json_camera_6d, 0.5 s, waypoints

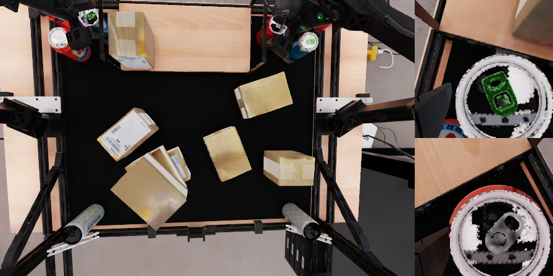R 202 -322 654, -39 -21 89, 43 -90 -2, 76. L -312 -321 608, 31 -14 94, 24 97 6, 73. Camera 751, 7 8 -99
{"right": {"position": [0.202, -0.322, 0.654], "rotation": [-0.811, -0.376, -0.448, 0.432, -0.902, -0.025], "gripper": 0.076}, "left": {"position": [-0.312, -0.321, 0.608], "rotation": [0.921, -0.202, -0.333, 0.236, 0.970, 0.065], "gripper": 0.073}}

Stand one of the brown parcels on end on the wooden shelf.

{"right": {"position": [0.220, -0.311, 0.616], "rotation": [-0.812, -0.375, -0.447, 0.430, -0.902, -0.024], "gripper": 0.080}, "left": {"position": [-0.326, -0.313, 0.566], "rotation": [0.921, -0.202, -0.333, 0.236, 0.970, 0.064], "gripper": 0.079}}
